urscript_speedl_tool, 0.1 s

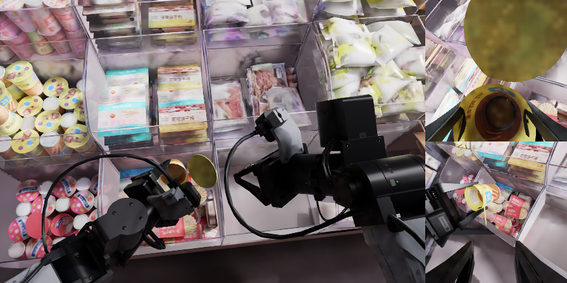R 69 482 175, -65 71 27, 70 42 57, 43. L -70 578 201, 44 38 81, 56 59 -58, 61. Camera 945, 1 90 44, 100 -1 0

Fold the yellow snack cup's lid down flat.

speedl(in_tool([0.000, -0.019, 0.020, 0.15, 0.03, -0.08]), a=5) # right
rq_move(146) # right
speedl(in_tool([0.006, 0.019, 0.008, -0.09, 0.08, 0.09]), a=5) # left
rq_move(107) # left
